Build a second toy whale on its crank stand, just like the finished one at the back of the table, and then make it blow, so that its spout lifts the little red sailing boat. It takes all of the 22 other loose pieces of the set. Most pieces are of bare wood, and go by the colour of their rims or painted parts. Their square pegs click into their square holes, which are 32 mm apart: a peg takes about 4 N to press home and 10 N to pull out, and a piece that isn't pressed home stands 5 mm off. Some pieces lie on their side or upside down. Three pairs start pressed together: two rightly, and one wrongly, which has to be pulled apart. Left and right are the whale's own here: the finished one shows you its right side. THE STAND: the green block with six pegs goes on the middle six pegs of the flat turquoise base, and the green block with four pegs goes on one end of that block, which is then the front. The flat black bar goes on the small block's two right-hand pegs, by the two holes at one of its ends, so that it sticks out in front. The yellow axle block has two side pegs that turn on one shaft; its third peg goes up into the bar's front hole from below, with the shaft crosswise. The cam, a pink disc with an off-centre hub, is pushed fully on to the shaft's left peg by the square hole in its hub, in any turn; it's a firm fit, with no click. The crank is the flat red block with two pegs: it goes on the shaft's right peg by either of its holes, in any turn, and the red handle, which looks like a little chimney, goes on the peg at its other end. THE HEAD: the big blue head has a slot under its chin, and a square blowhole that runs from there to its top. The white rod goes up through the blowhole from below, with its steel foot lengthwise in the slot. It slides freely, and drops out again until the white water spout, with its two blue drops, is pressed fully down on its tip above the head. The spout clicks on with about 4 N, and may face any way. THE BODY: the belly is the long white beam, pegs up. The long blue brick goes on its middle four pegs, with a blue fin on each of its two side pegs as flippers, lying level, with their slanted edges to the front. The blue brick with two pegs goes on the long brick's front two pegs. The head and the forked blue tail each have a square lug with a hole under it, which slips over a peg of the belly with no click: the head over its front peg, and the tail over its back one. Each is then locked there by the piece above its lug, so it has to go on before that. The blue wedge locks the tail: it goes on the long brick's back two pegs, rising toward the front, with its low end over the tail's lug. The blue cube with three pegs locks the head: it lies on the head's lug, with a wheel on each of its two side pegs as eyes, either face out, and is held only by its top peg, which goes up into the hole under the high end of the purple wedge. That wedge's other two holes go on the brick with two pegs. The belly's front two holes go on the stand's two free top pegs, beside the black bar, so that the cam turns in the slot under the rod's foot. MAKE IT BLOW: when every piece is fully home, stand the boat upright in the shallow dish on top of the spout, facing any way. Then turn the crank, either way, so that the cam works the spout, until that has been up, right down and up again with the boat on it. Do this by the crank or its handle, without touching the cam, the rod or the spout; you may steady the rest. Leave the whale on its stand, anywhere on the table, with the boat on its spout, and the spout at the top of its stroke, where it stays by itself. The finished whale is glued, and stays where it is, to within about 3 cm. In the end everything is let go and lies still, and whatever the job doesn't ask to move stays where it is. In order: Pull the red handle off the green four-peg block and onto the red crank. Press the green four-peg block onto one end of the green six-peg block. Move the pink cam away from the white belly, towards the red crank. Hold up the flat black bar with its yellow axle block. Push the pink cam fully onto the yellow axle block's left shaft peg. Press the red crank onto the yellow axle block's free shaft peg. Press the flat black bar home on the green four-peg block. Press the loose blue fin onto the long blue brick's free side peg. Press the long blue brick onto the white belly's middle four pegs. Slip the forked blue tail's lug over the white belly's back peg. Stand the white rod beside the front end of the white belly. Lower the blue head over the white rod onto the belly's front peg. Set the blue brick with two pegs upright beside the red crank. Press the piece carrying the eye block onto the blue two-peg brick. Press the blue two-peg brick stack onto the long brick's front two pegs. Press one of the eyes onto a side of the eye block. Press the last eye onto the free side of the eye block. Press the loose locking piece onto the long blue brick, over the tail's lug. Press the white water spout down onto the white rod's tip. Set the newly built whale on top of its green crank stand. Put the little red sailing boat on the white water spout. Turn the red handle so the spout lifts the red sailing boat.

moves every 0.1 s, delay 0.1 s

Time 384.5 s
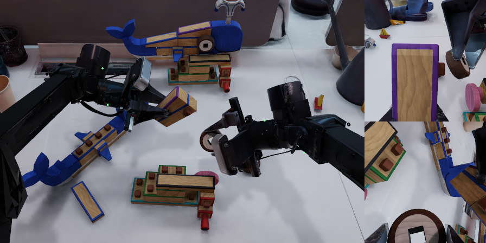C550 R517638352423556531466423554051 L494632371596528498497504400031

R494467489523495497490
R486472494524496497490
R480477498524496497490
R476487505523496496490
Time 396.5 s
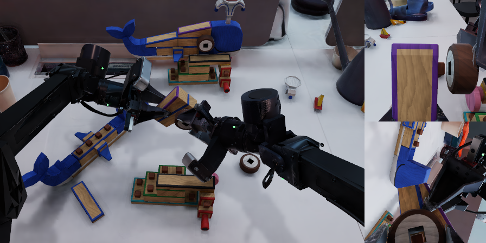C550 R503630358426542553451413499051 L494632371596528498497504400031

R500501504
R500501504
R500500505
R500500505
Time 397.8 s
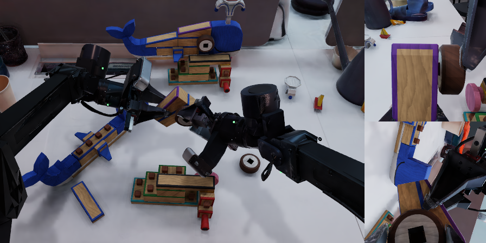C550 R503630361426542552451413499051 L494632371596528498497504400031

hold
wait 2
R505497510502502499490 L504499495499502499490
R511494519504505498490 L508497489497504497490
R515491524506508498490 L512495483496506496490
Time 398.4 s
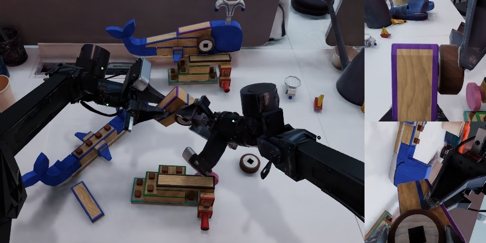C550 R503631362425542551450413498051 L494633372596528498497504400031

R519489527508511498490 L515494478495508494490
R521487528509513498490 L516492476495509494490
R523485530510514498490 L517490474495510493490
R522484530510514498490 L517490474495510493490
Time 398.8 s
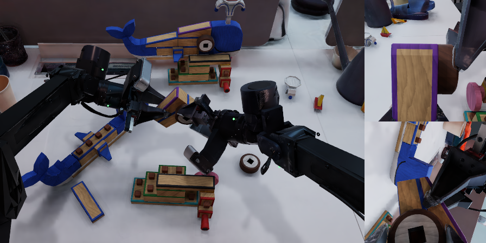C550 R503631362425542551450414498051 L494633372596528499498503400031

R522484529510514498490 L517490475495510493490
R516488520507511499490 L512492482496508495490
R511491513505508499490 L508493487498506496490
R508494509503507499490 L506495490498505496490
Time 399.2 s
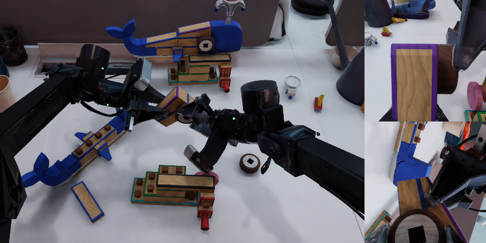C550 R503631363425542551450413497051 L494632372596529499498505400031

R505497505501505499490 L504497493498503497490
R503498502500503499490 L502498496499502498490
R501499499500502499490 L501499498499501498490
R500500497499501500490 L500499500500501499490
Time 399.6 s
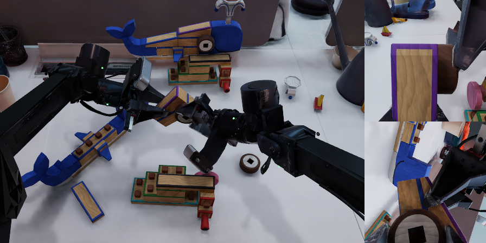C550 R503631363425542551450413497051 L494633372596529499498504400031

R499501495499500500490 L499500502501500500490
R497502494498499500490 L498500504
R497503493 L497501505501499500490
R499503495 L499501502
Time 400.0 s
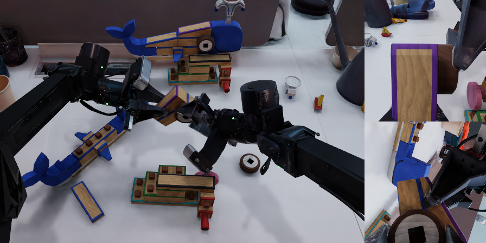C550 R503630363425541552450413497051 L494632372596529499497505400031

R500502497499500499490 L501501500500500499490
R500501497
R500500497
R500500497
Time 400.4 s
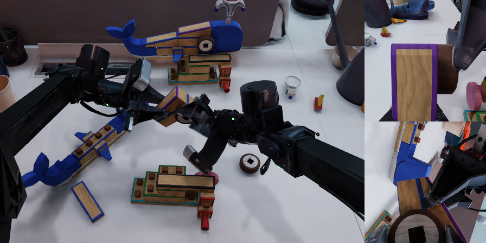C550 R503631362425542551450414498051 L494633372596529499497504400031

R500500497
R499500497
R499500497
R499501497
R499501497
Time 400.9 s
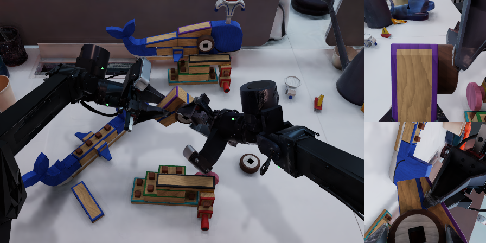C550 R503631363426542552449414498051 L494633372596528498497504400031

R499501497
R499501498
R499501498
R499501498
R499501498
R499501498499499501514
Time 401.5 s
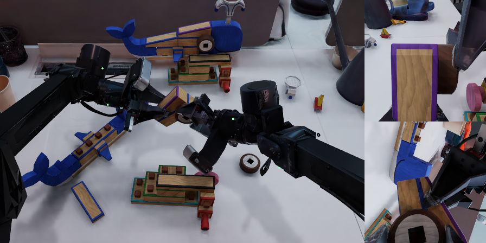C550 R503630362426542552449414498051 L494632372596528498497504400031

R499501498499499501510
R499501499499500501506
R503498504
R503498505
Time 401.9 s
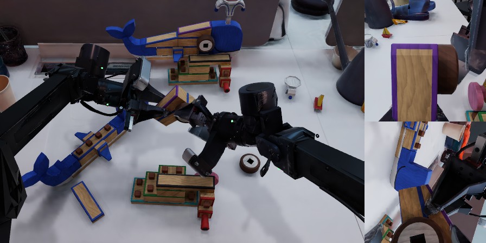C550 R502631361424543549450413499060 L494633372596528499498505400031

R503498504
R510493499502502499500
R517490494
R523486488
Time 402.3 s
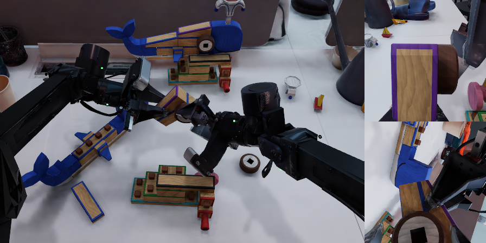C550 R505629360426542552450414498060 L494633372596528499498505400031

R525488483
R523494484497499500506 L491499497
R521499487494499500506 L483498495499501500490
R520509493487501502500 L476498491
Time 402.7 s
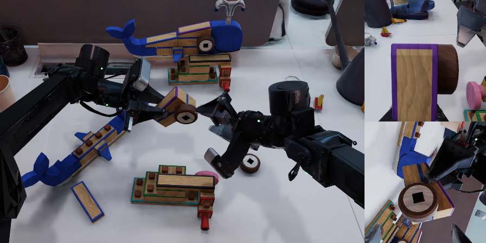C550 R515624356426543552450413500065 L492633371596530498497503400031

R520516496482502504500 L474499490
R519519499480503505500 L479500488500503499490
R518520500479503505500 L483499489500503498490
R517521501479503506500 L492498491500503498490
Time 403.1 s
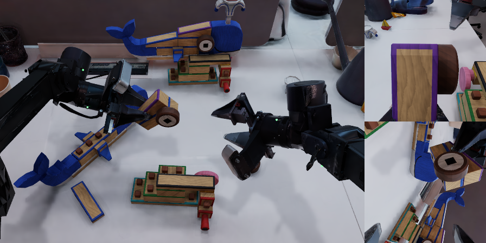C550 R523630356427550546455414522065 L483633369595531498497504400031

R517521501478503506500 L497500495
R517521501478503506500 L500499497
R516520500478503506500 L501499498
R516521499478503506500
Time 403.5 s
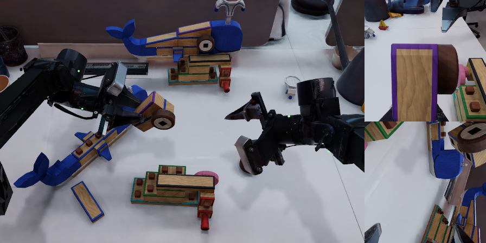C550 R530637358426556537462419545065 L482633368595531497496504400031

R516520499478503506500
R517520499478503507500
R517520499478503507500
R516520499478504507500
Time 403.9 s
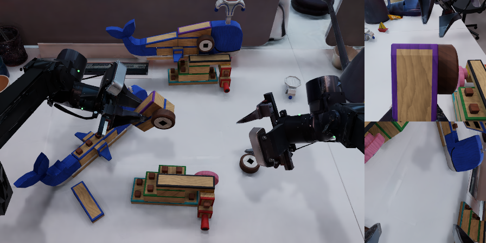C550 R538644359424559527470431566065 L482632368596529497495504400031

R515519498478504507500
R515518498478503507500
R516518498478503508500
R516519498478503508500
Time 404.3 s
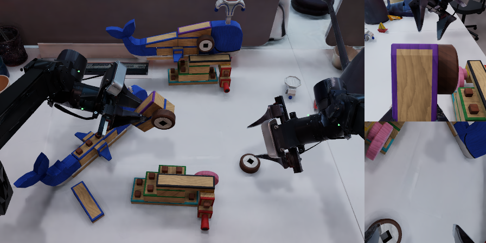C550 R545651361422560517479449583065 L482632368596529497495504400031

R516518497478504508500
R515517497478504507500
R515517497478504508500
R514517498478504508500
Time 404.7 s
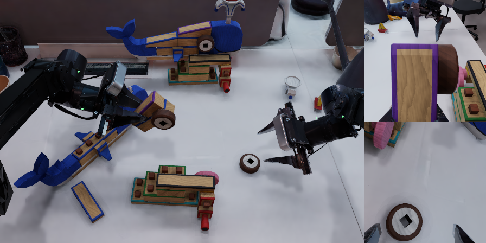C550 R552658362419558507487470594065 L482632368596529497495504400031

R513517497479504508500
R507510496486502506500
R503508496487502506500
R502508498488502506500
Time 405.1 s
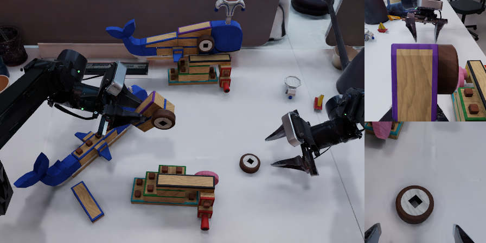C550 R556664363417555501492487599065 L482632368596529497495504400031

R502510497487502506500
R502509496488502505500
R497504496492501504500
R493502496496501504500
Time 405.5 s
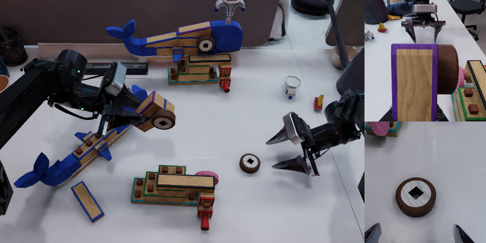C550 R558668363415553497494497600065 L482632367596529497495504400031

R491502497497501503500
R490502497497501503500
R491500498498500503500
R493498498499500503500
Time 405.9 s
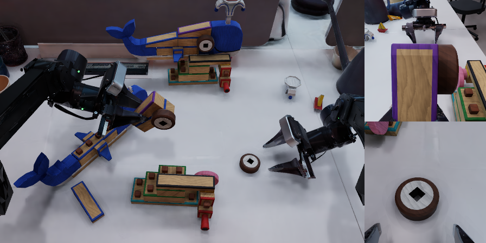C550 R556670363415552496494498600065 L482632367596529497495504400031

R496496498499501503500
R497496498498501502500
R497495498498501502500
R497494498
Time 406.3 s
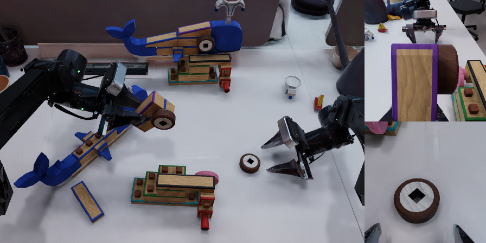C550 R555671363415552496495498600065 L482632367596529497495504400031

R497495498
R497496498
R498498498
hold
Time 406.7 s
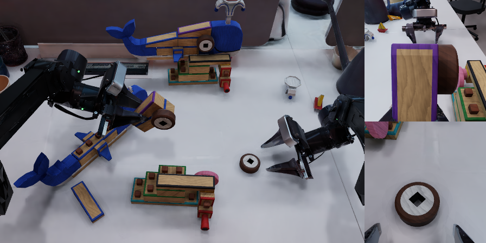C550 R555670362414551496495499600065 L482632367596529497495504400031

hold
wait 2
R491504500
R482509499
R480511501
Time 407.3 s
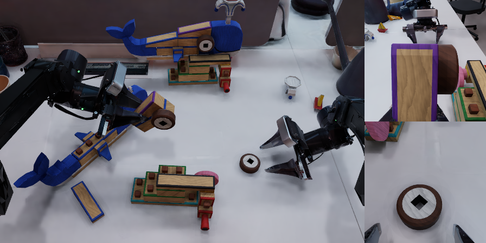C550 R552671361414550496495501600065 L482632367596529497495504400031

R483509502
R489506503501500501500
R492505502
R494504502
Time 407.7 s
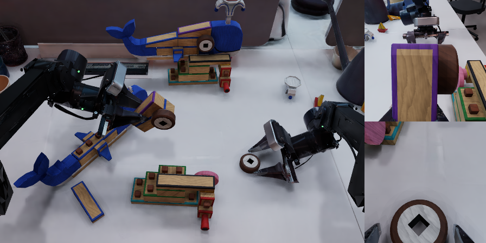C550 R546673361413549495495500600065 L482632367596529497495504400031

R496504501
R499502502501500500474
R500502501501500500474
R500502501501500500484
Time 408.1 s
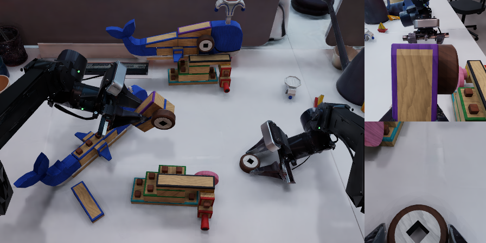C550 R545674361413549495495500600051 L482632367596529497495504400031

R500502501501500500489
R501501501501500499489
R501501501500500499489
R501490501 L509500500
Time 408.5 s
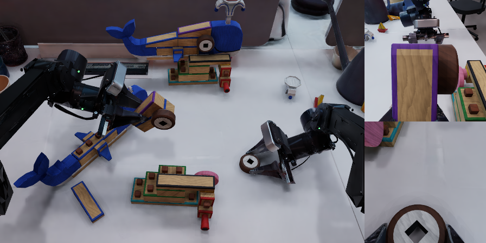C550 R545674361413549495495500600051 L482632367596529497495504400031

R501479500 L518500500
R500467499 L523498500
R500461499 L522494501
R500466498 L515494503503498501490
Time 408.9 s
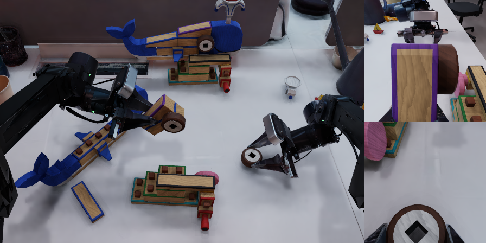C550 R545664362413549496495499600051 L489634367596527495494502400031

R498475503503501499490 L514497504502498501490
R496482508507502499490 L514498504502498501490
R492492516514504498490 L510497503502498502490
R490501521518505498490 L504497503502498502490
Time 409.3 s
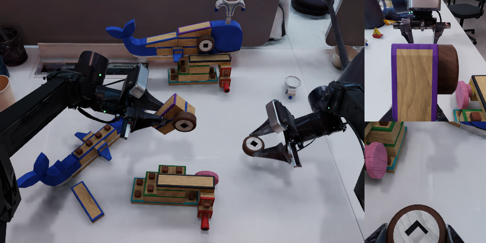C550 R544656364414550502497491600051 L495634367596527495494502400031

R489502524521505499490 L499496504503498502490
R489499524521506500490 L498496504503498502490
R489492521522506501490 L498496503503498502490
R488487519522506502490 L498496503502498501490
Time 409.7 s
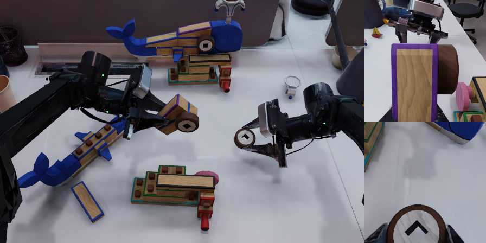C550 R539657370414547519503468595051 L495634367596528496495502400031

R487485517523504502490 L499497503
R486485516523502500490 L500499502
R484486515523501499490
R482486515523501498490
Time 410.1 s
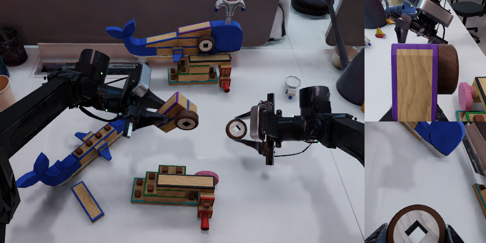C550 R533653374414539532506444583051 L494633368596528497496503400031

R481486515523500497490
R481485514523500496490
R481484513524500496490
R480484512524500497490
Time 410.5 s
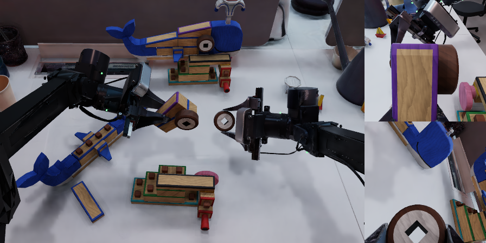C550 R525649378414532540503425566051 L494633368596528497496504400031

R480482511525501497490
R480481510525501498490
R480480508524501498490
R481478507524502499490
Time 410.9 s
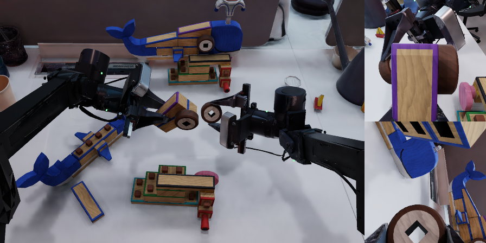C550 R517643380414522546500410543051 L494633368596528497496504400031

R481479504524502500490
R482478503523502500490
R488484503517503500490
R491487502514503501490
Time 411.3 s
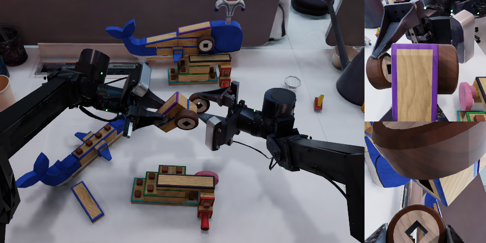C550 R509636379414510550500402520051 L494633368596528497496504400031

R493488502512503501490
R492487501512503501490
R493489501511503501490
R497493502508502501490
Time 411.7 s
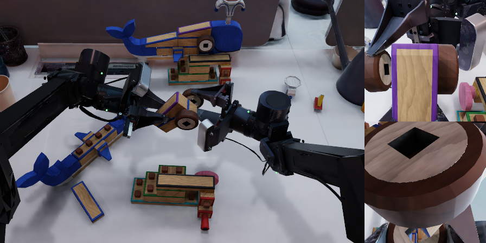C550 R506633378414503551501400508051 L494633368596528497496504400031

R499494503507502501490
R499495502506503501490
R497493501507503501490
R496493501507503501490
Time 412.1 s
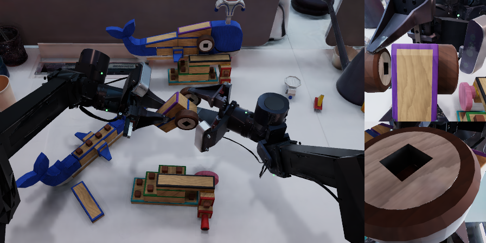C550 R505631378414500551502400503051 L494633368596528497496504400031

R497491501508503501490
R500494502506503501490
R501496503504502501490
R502498504503502501490
